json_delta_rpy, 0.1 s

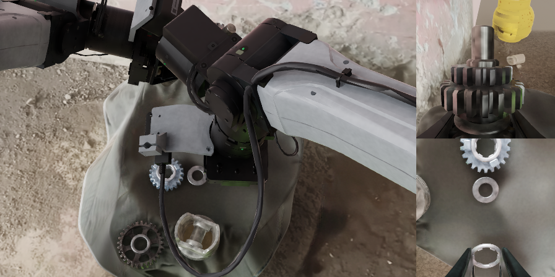R 264 -19 68, 4 10 -99, 100 3 4, 22. L 391 11 109, -9 -97 -24, -100 8 3, 39. Camera 25 -15 702, 39 3 -92, 4 -100 -2

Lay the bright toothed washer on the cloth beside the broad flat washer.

{"right": {"position": {"x": -0.7, "y": 0.1, "z": -6.1}, "grip": 0.19}, "left": {"grip": 0.00}}
